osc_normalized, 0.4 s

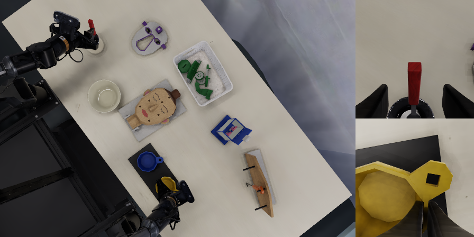R 177 -309 41, 0 0 -100, -19 -98 0, 4. L 307 343 177, 60 36 -71, 51 -86 -1, 45. Camera 348 -131 1175, 3 3 -100, 80 -60 0

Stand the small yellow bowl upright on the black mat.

[0.002, -0.001, -0.003, 0.001, -0.004, 0.003, 1.00, 0.000, 0.000, 0.000, 0.000, 0.000, 0.000, 0.10]
